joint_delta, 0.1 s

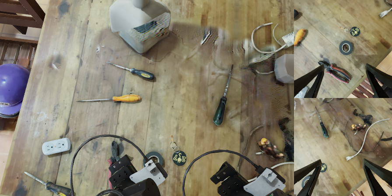R joints -35 85 68 -39 0 0, 314 -453 176, 45 -32 -83, -58 -82 0, 98. L joints -56 119 105 -52 -5 -9, 287 -177 140, 29 -29 -91, -72 -69 -1, 98. Camera 385 -163 744, 21 -1 -98, 11 -99 4

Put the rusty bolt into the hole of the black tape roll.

R500500500500500500501 L500491499499503498501
